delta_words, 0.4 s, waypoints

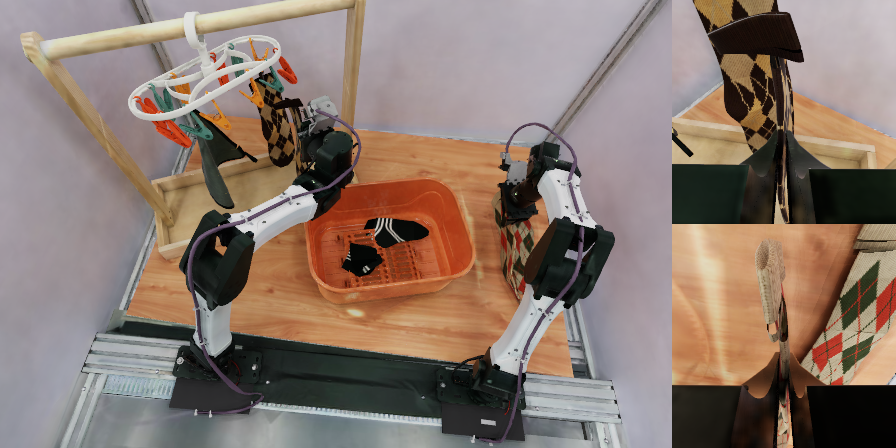R 476 877 502, -2 97 24, 100 1 7, 4. L -70 668 623, -48 0 87, 87 5 48, 5. Camera 944, 2 87 49, 100 -2 0

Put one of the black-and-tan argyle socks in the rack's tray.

R left 3 down 19 away 7 tipnear 7 cw 2 tipright 1 open 30 L left 4 up 4 near 2 tipaway 1 ccw 1 tipright 1 close 5
